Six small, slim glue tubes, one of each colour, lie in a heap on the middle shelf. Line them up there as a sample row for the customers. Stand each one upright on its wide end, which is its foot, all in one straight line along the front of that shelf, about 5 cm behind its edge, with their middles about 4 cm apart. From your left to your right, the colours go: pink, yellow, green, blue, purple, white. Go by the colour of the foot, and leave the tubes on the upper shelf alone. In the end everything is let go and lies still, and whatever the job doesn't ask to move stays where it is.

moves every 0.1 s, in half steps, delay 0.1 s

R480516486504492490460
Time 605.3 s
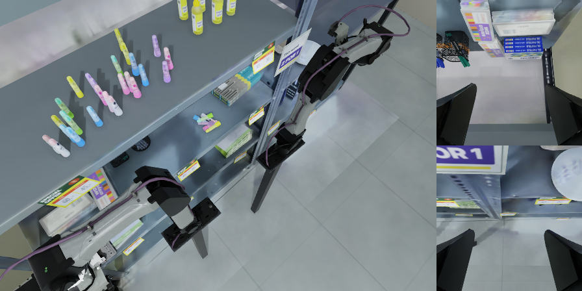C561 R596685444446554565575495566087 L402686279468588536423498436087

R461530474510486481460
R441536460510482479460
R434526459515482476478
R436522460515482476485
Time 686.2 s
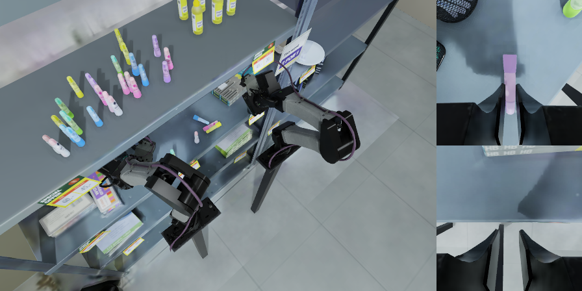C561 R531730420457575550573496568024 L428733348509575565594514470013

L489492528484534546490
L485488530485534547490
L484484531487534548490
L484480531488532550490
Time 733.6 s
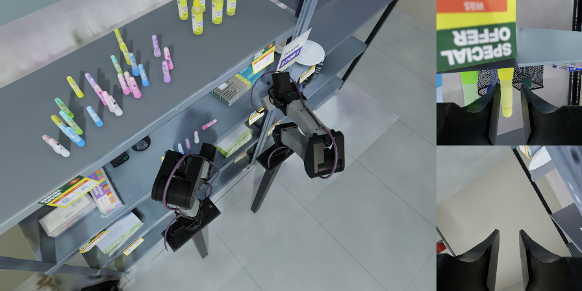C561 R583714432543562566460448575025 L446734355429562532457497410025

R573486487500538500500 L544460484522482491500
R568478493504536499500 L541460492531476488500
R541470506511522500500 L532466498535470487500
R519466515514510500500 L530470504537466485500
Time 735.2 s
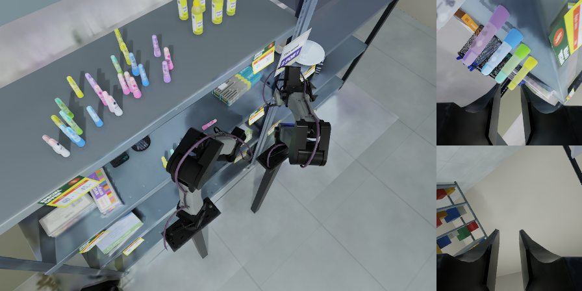C561 R597713429558563552480450584025 L466726364429560537515565425025

L524486515538466487500
L524486515538466487500
L521486512535468487500
L521488512531470488500
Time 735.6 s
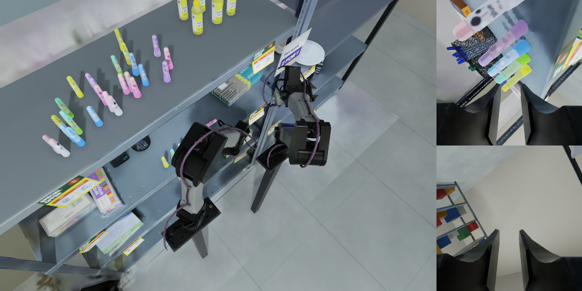C561 R597713429558563552480450584025 L469725368428558537532576444025

L517488508525474491500
L511490500515482495500
L510488501515484495500
L511488503515484495500
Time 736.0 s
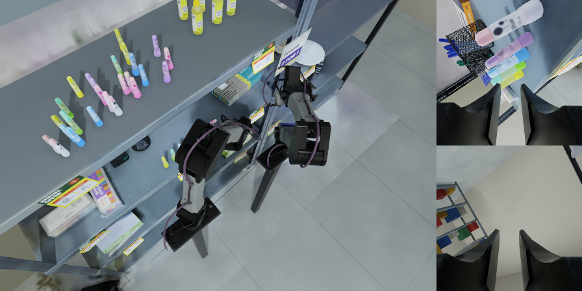C561 R597713429558563552480449584025 L471725370427558537543580459025

L514488508517482494500
L514488508517484494500
L510490504510488498500
L507490498504492501500
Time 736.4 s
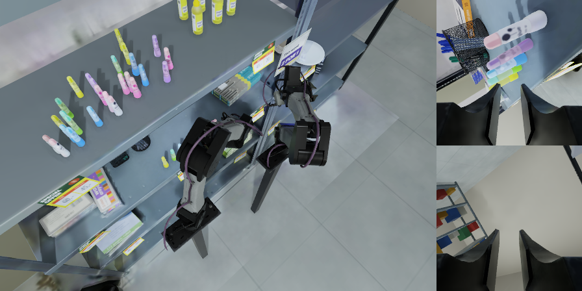C561 R597713429558563552480449584025 L473725372427558537549582469025

L504490496
L504488496
L503488497
L503488497
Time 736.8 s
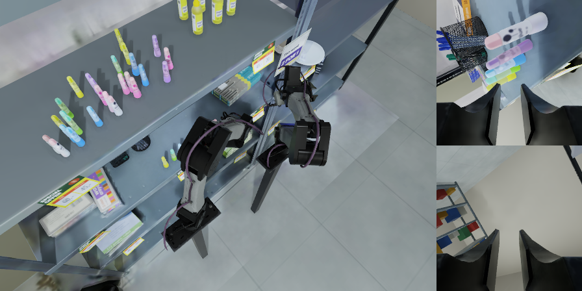C561 R597713429558563552480449584025 L473725372426557536550582472025

L501490496
L500494494
L501498496
hold
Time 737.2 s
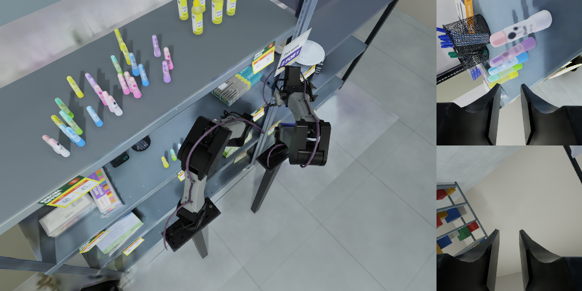C561 R597713429558563552480449584025 L473724372425557535549582472025

hold
hold
L509498511514492494500
L514498520524482490500
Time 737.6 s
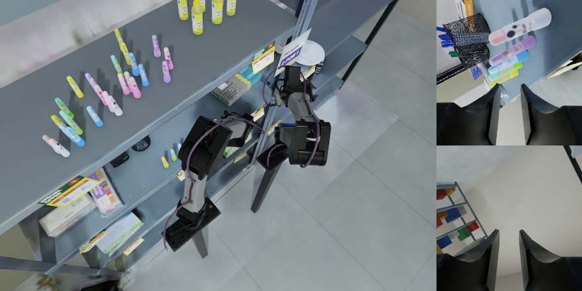C561 R597713429558563552480449584025 L474724372425556535549583472025

L520500528534474485500
L520502525538470484500
L517502522538468484500
L516502521539468485500
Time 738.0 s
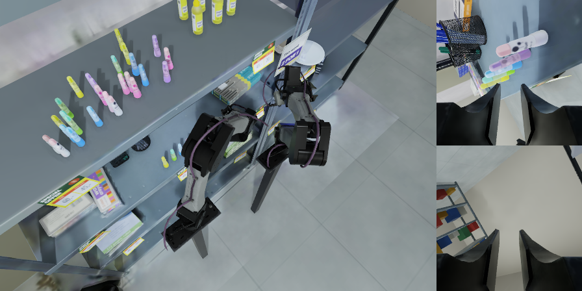C561 R597713429558563552480449584024 L478723376425556535557582491025

L516502524541466484500
L516502524541466484500
L515502525541466484500
L513504527541466484500
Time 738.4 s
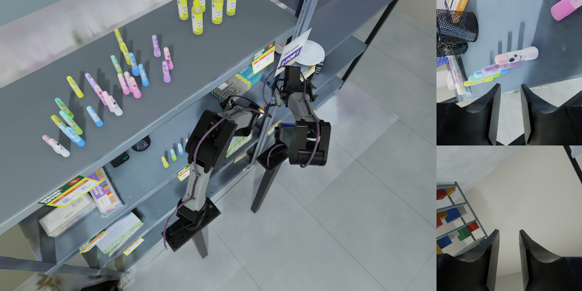C561 R597713429558563552480449584024 L481724381424555535563576516025

L509506528541466484500
L506506528539466485500
L501506531539464485500
L496508533539462485500
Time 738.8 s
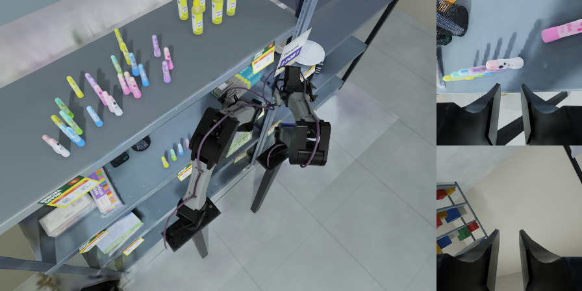C561 R597713429558563552480449584024 L485724386424554535565565541025

L494510533539462485500
L494510533539462485500
L494510533539462485500
L492510534539464485500
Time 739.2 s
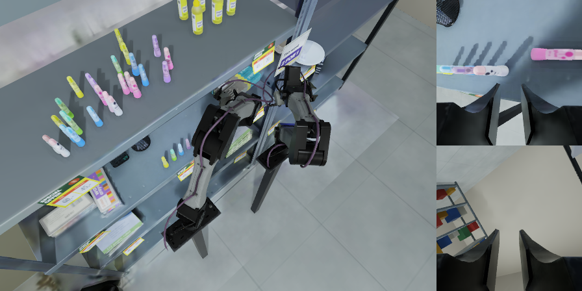C561 R597713429558563552480449584024 L486725392422554532560549563025

L491512536539464485500
L491512536539462485500
L491514536537464485540
L491514536537464485540
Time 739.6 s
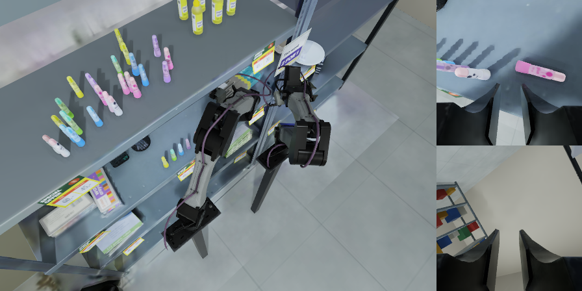C561 R597713429558563552480449584024 L487727398421554530551530581033

L488512521524474490536
L489512520522476491514
L490514516518478493508
L493516519517480491500
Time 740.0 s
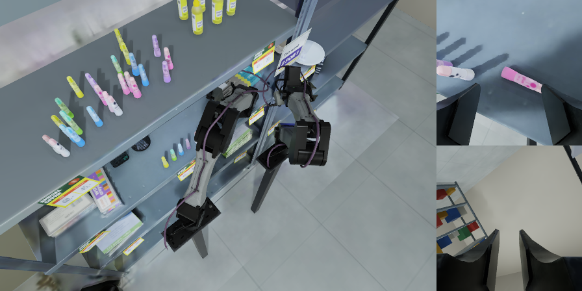C561 R597713429558563552480449584024 L487728402420554528541515590077

L490514513511484494500
L489514509508486494500
L489516509508486494500
L490518510510486493500
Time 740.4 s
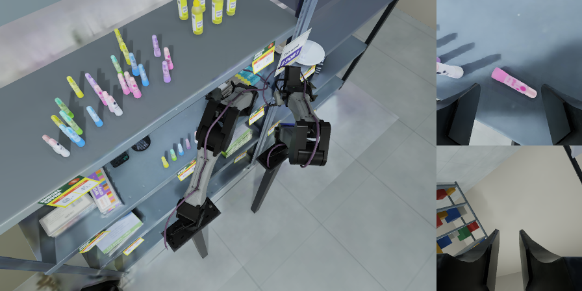C561 R597713429558563552480449584024 L487729405420554527536507593077

L490520510510484493500
L490518507506488494500
L490514504504490496500
L490510499500494497500
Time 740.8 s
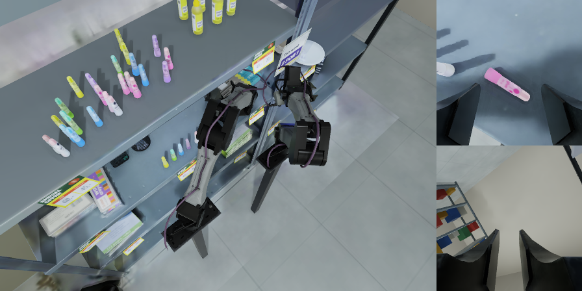C561 R597713429558563552480449584024 L487731407420554526531501595077

L491510497497494497500
L491510497
L491510497
L491508494
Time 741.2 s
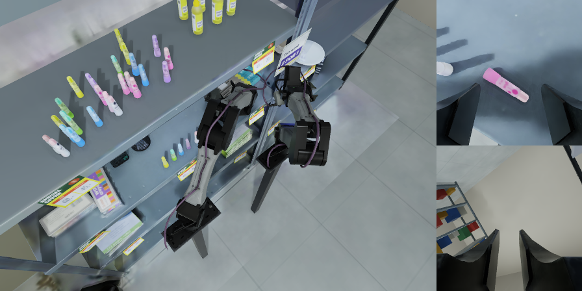C561 R597713429558563552480449584024 L487731407419554525530500595077

L496506496
L500506497
L503504497
L504504499
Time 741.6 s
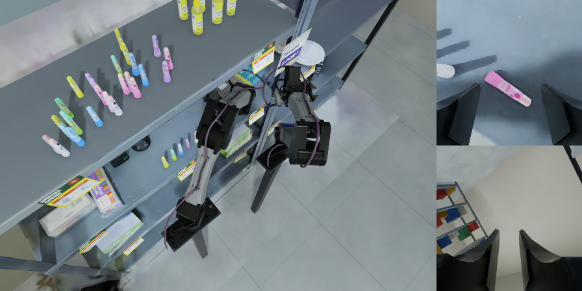C561 R597713429558563552480449584024 L486732407419554523528501596077

L501502499
hold
hold
hold
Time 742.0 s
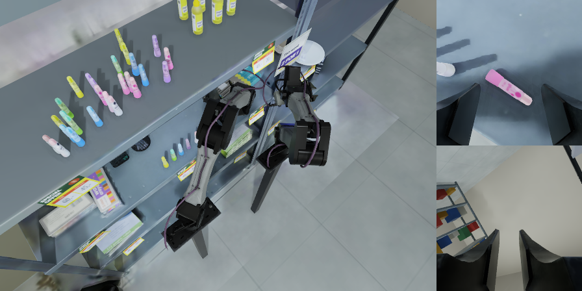C561 R597713429558563552480449584024 L486732407420555523528501596077

L500514500
L499528499501500499500
L499536499
L499542499
L500538500
L500532503
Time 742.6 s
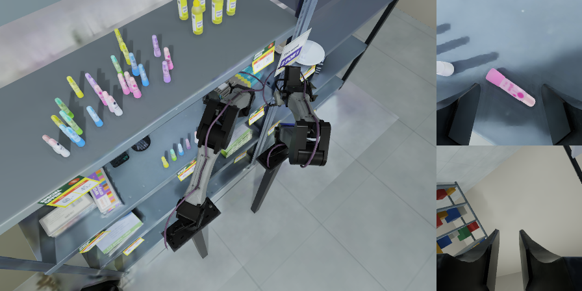C561 R597713429558563552480449584024 L486735406420555522528502596077

L500524503504500499470
L500518503504500499470
L499516501504500499482
L499514501
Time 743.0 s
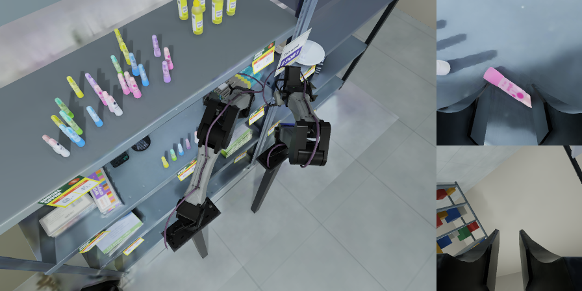C561 R597713429558563552480449584024 L486737406420555523528502596048

L500514500
L500514500
L500510500501500499460
L499506501501500499460
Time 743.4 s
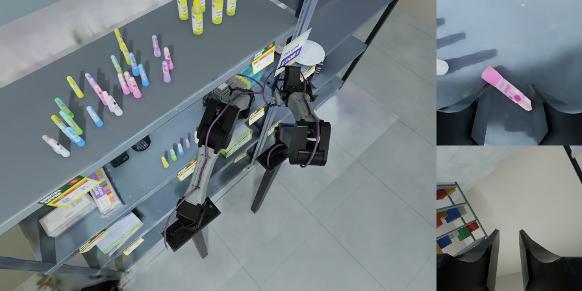C561 R597713429558563552480449584024 L486738406420555523528501596039

L500502503500500500469
L500502500500500500486
L500502500500500500487
L500502500500500500487
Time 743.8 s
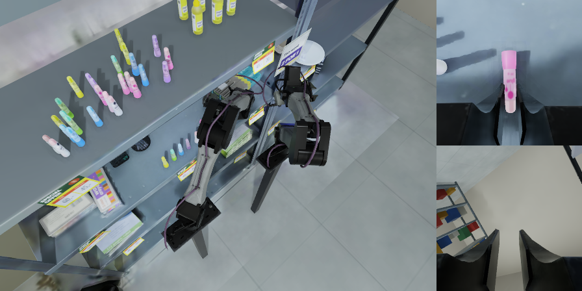C561 R597713429558563552480449584024 L486738406420555523528500596014

L500498500
L500494500
L500484500
L500476500
L500464500
L500450500
L500452500
L500452500
L501456501
L501456501
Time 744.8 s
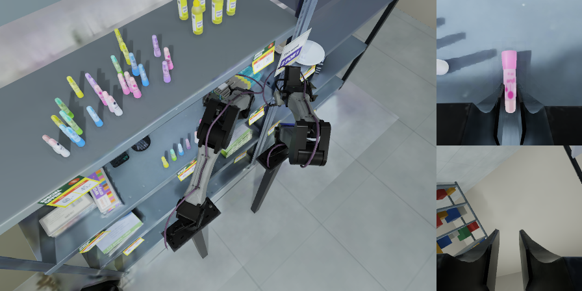C561 R597713429558563552480449584024 L486738406420555523528501596014

L500456503
L500458503
L501462501
L500468500
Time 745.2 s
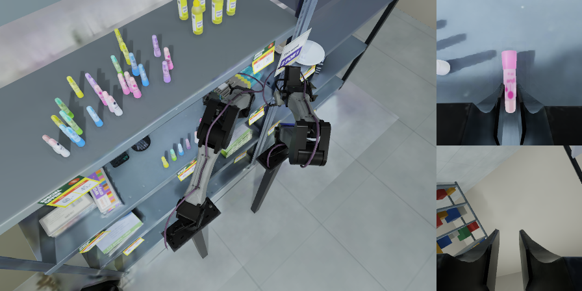C561 R597713429558563552480449584024 L486736406420556522528502596014

L500476500
L500486500
hold
hold
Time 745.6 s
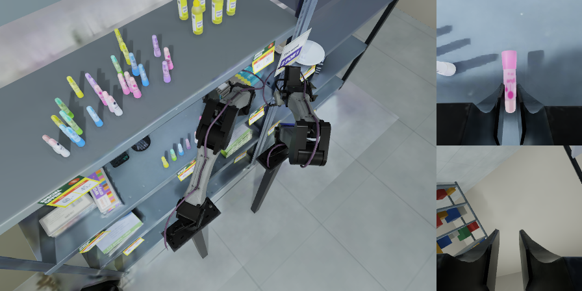C561 R597713429558563552480449584024 L486732406420556523528501596014

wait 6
L503502506514496491490
L507500510527492484490
L504496504536490477490
L501494501541488472490
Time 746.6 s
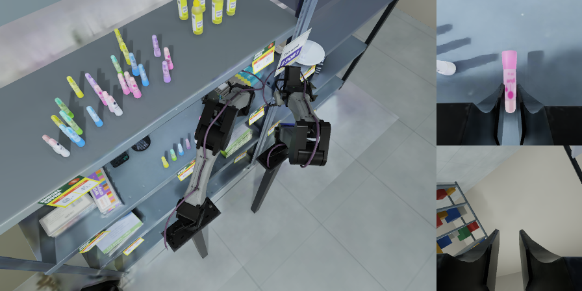C561 R597713429558563552480449584024 L486731406421556524526495596014

L499492499543488470490
L497494503542486468490
L496494504542486468490
L494494506540486467490
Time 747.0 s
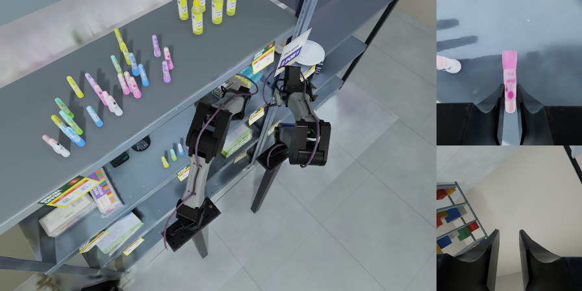C561 R597713429558563552480449584024 L484728402426561530519476595014

L492492503540486467490
L490488504542488465490
L487486507542488465490
L486486509540488464490
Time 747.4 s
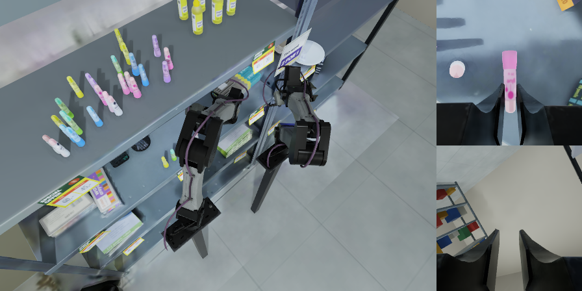C561 R597713429558563552480449584024 L480725399432565535508459591014

L485484510540488464490
L485486510538488464490
L483484506536488463490
L482484505535488461490
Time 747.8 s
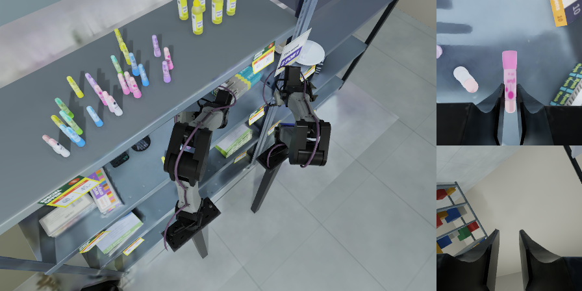C561 R597713429558563552480449584024 L474722396439568540494446584014

L477488498532488458490
L476492496530488457490
L473498491528488457490
L473502491523488456490
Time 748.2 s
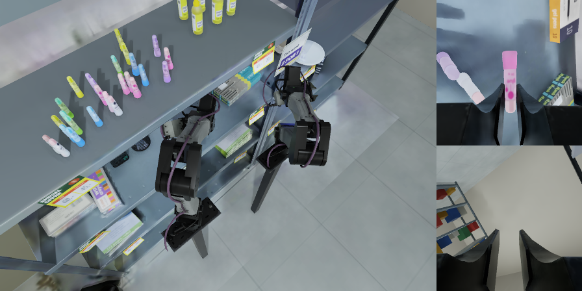C561 R597713429558563552480449584024 L467720391446573542476439576014

L473504488522488454490
L472504489522488454490
L473506485522488454490
L474504486522488454490
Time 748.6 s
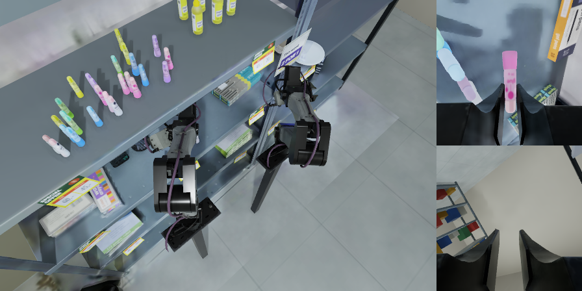C561 R597713429558563552480449584024 L458720385456580541456441568014

L474500486523488456490
L476498488523488456490
L479498485523488459490
L481500482523490459490
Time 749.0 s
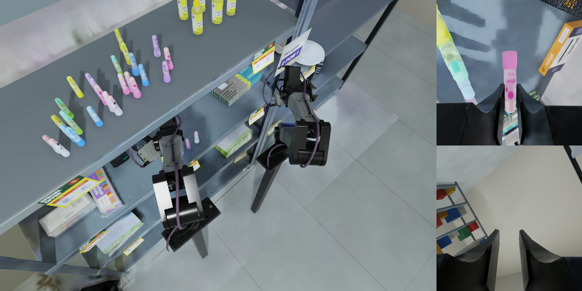C561 R597713429558563552480449584024 L449720378466585541436447556014

L485500478522490457490
L485500475522490457490
L491502472520490459490
L495504470520490459490
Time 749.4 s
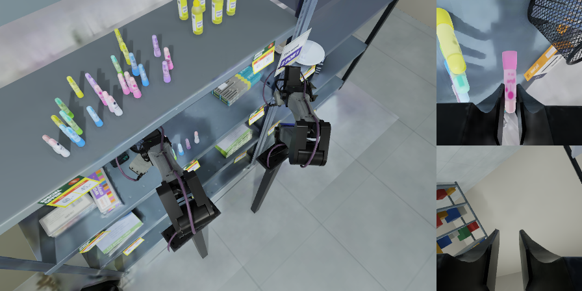C561 R597713429558563552480449584024 L441720372475586544421456542014

L499504469522492460490
L499504469523490459490
L504506467525492460490
L508506466523492461490
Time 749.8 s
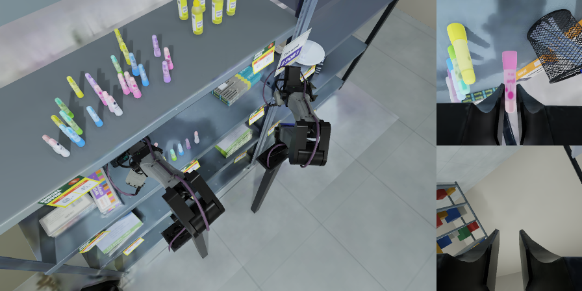C561 R597713429558563552480449584024 L436720363484587548409468527014

L514508466525494463490
L516508469526494464490
L519514471528494466490
L521516476529494470490
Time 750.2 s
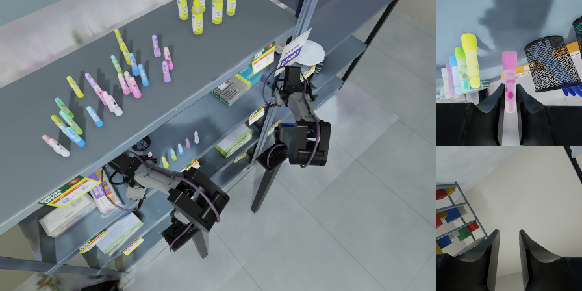C561 R597713429558563552480449584024 L433722355492585552402483512014

L522510491524500478490
L527514501520504486490
L527518509517508488490
L524524507515506490490
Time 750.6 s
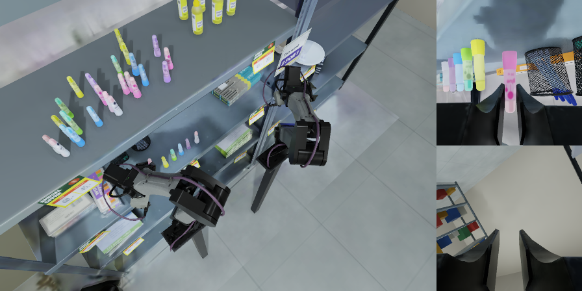C561 R597713429558563552480449584024 L435725350497582557400493505014

L517520508515504493490
L509512511514506497490
L505508515514506500490
L502510516514506500490
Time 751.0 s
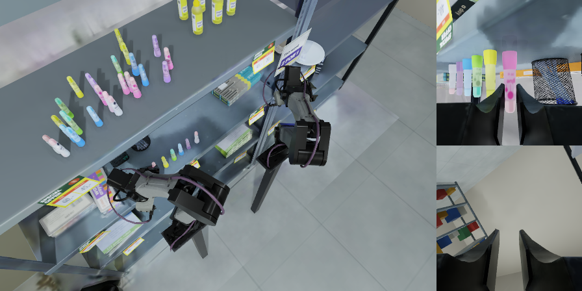C561 R597713429558563552480449584024 L437728349500582557400498504014

L505514515514506500490
L506516514513506498490
L505510515514506500490
L502504516513506501490
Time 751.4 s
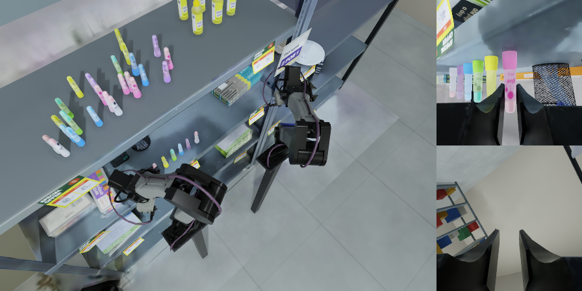C561 R597713429558563552480449584024 L438731349501582557400499504014

L502500516513506501490
L503498517513506501490
L505500515514506500490
L505500515514506500490
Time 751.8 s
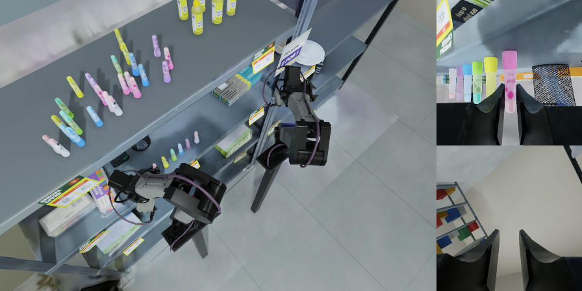C561 R597713429558563552480449584024 L438731349501582557400498504014

L503498514511506500490
L503498508507506501490
L501498504504504501490
hold
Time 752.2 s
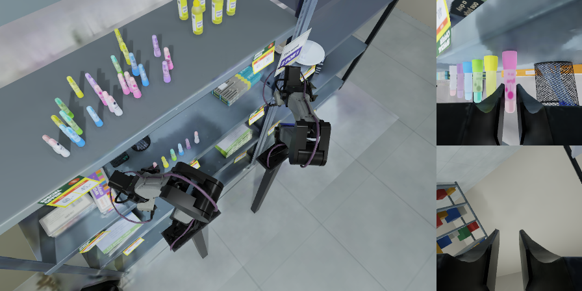C561 R597713429558563552480449584024 L438731351502579561400498506014

hold
hold
hold
hold
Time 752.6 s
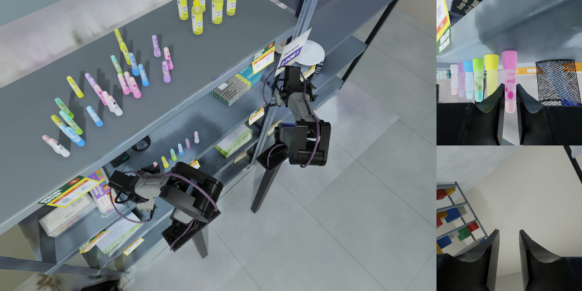C561 R597713429558563552480449584024 L438731351503579562400498507014

L499500499500498500514
L499500499500498500512
L500500500500500500510
hold
hold
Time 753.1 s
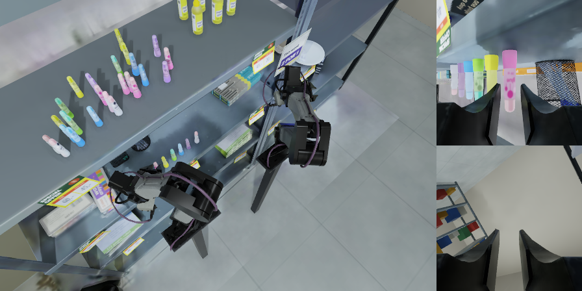C561 R597713429558563552480449584024 L438731351503579562400498507025

hold
L512494479499506499500
L525488457499512496500
L526488461497510494500
L520472459499508496540
L506454453501504499540
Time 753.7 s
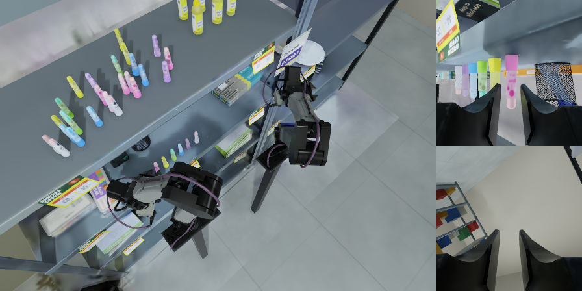C561 R597713429558563552480449584024 L439731346504579561400499508033

L491438449501498501540
L492432456500502503523
L510448479500508500515
L520466491501508496500
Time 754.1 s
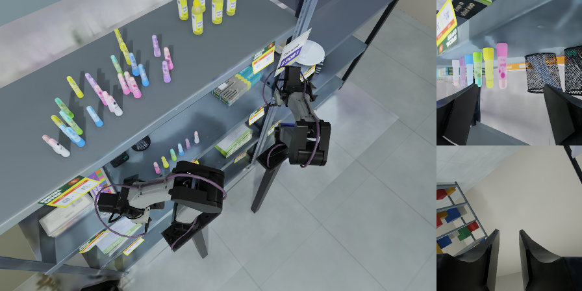C561 R597713429558563552480449584024 L435724338498579561400495504084

L524480498501508493500
L517484500500504494500
L511484500
L507484501
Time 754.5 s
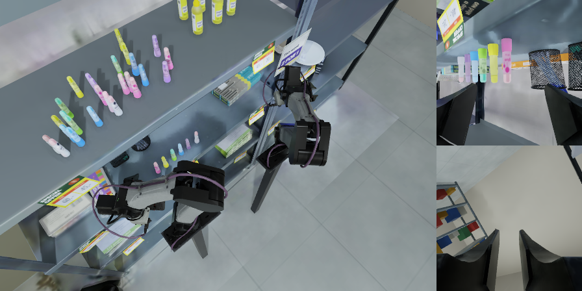C561 R597713429558563552480449584024 L437723337501579561400496506086

L506486500
L504490501
L504496501
hold
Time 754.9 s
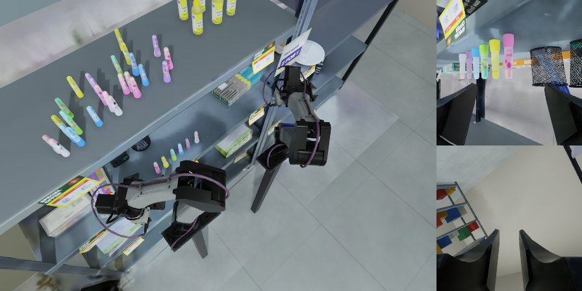C561 R597713429558563552480449584024 L437721337502579561400497507086

hold
hold
hold
hold
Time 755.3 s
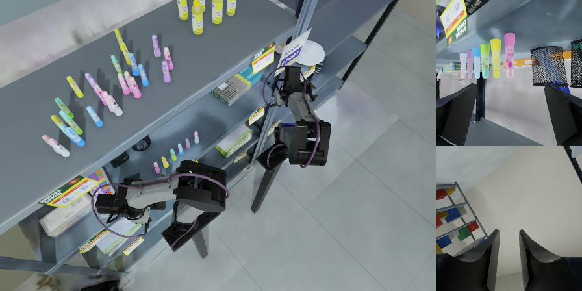C561 R597713429558563552480449584024 L437721337502579561400498507086

hold
hold
hold
hold
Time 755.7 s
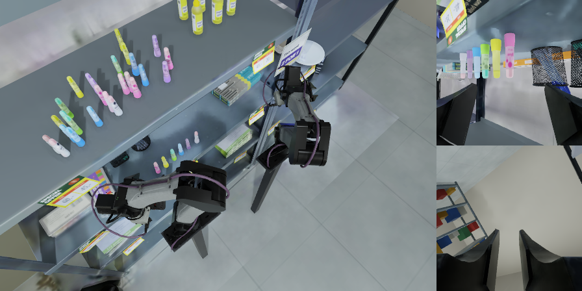C561 R597713429558563552480449584024 L437721337502579561400498507086

hold
hold
hold
hold
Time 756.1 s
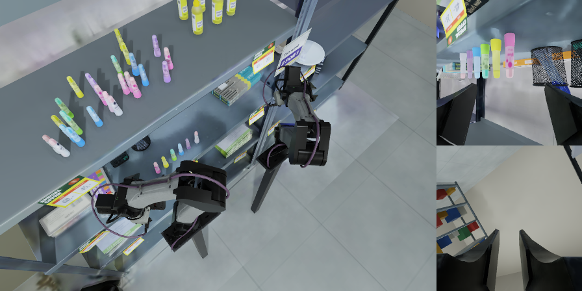C561 R597713429558563552480449584024 L437721337502579561400498507086

hold
hold
hold
hold
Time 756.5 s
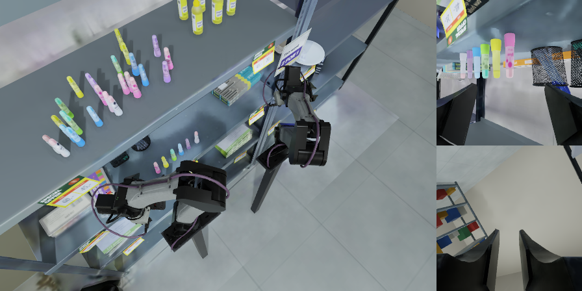C561 R597713429558563552480449584024 L437721337502579561400498507086

done
